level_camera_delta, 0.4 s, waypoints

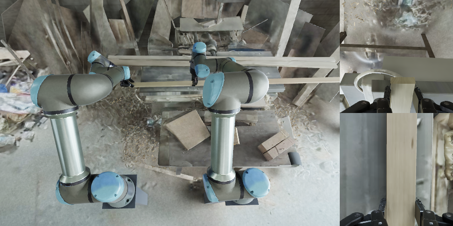R 162 1016 801, 0 100 -1, 3 -1 -100, 41. L -269 1009 787, 57 82 2, -3 0 100, 33. Camera 1047, 0 88 48, 100 0 0

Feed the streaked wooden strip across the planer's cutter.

R488516501500500500487 L487517500500500500487
